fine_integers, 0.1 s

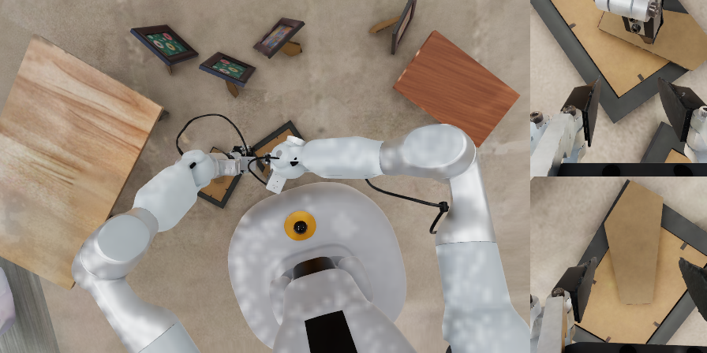R 273 20 67, -17 17 -97, 67 74 1, 67. L 322 77 66, -16 -48 -86, -95 31 1, 46. Camera 467 -19 1162, -20 8 -98, -31 -95 -1
27344,2020,6715,-10459,-27220,-1365,6694,32220,7694,6617,15725,-21657,4207,4595

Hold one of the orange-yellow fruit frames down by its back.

26446,3127,3860,-10619,-27007,-1278,6829,32266,7051,4066,15784,-21618,4234,4554
